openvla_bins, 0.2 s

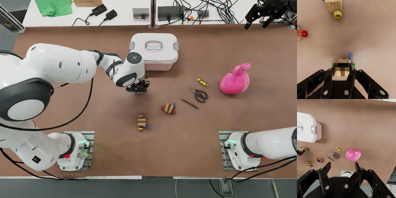R 502 -334 638, 0 44 90, 99 -10 5, 84. L -62 -79 946, 2 32 95, -100 -8 4, 44. Camera 932, -1 -32 -95

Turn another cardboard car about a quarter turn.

128 128 128 128 128 128 255 129 127 127 127 110 75 13
